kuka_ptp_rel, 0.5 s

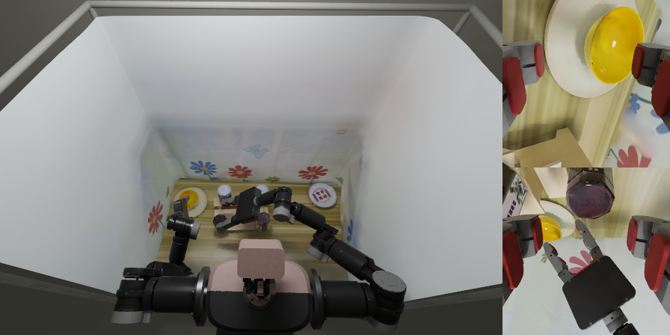R joints -40 121 -148 73 38 -78 -8, 381 180 216, 7 67 -74, -100 10 0, 105. L joints -98 -107 129 -129 38 118 -118, 475 398 82, 52 12 -84, 82 18 54, 106. Camera -84 18 1314, 57 2 -82, 2 -100 0

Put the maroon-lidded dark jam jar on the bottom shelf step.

R: PTP_REL {A1 2.37, A2 -1.53, A3 -1.82, A4 0.51, A5 3.10, A6 1.18, A7 1.93}
R: GRIP(106.0)
